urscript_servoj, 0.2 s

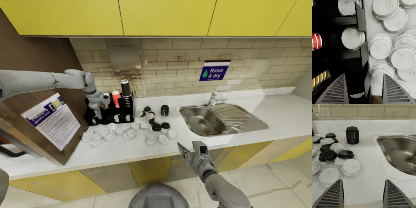R joints -110 -4 -12 -156 -5 -38 -7, 376 -166 107, 85 4 -53, 5 -100 0, 88. L joints -55 64 120 -85 -6 22 -62, 619 467 153, 23 15 -96, -97 -1 -23, 78. Base. Camera 58 25 648, 81 0 -58, 0 -100 0
servoj([-1.9147, -0.0614, -0.2148, -2.7209, -0.0932, -0.6658, -0.1243]) # right
rq_move(67) # right
servoj([-0.9531, 1.1162, 2.1020, -1.4842, -0.1027, 0.3904, -1.0788]) # left
rq_move(89) # left
set_base([0.000, 0.000, 0.0000])

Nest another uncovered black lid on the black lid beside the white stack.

rq_move(66) # right
servoj([-1.0004, 1.1550, 2.1271, -1.6689, -0.0781, 0.4645, -1.1139]) # left
rq_move(76) # left
set_base([0.000, 0.000, -0.0002])
